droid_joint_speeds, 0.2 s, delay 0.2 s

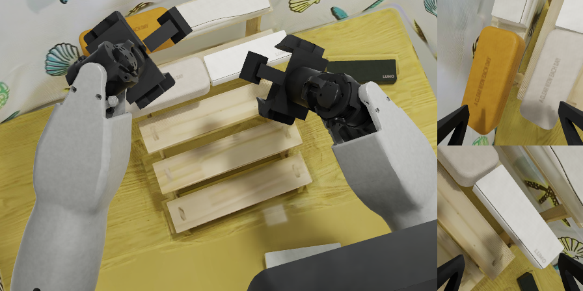R joints 5 -13 16 120 54 -47 58, 514 -85 306, 63 26 -73, 72 -54 43, 89. L joints 15 24 -23 -115 -59 52 81, 571 126 370, 52 -19 -83, -81 -40 -42, 89. Camera 162 101 1119, 30 -8 -95, -25 -97 0

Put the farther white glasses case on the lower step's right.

[0.01, 0.01, 0.02, 0.00, 0.01, 0.00, -0.02, 0.00, 0.00, 0.00, 0.00, 0.00, 0.00, 0.00, 0.00, 0.00]
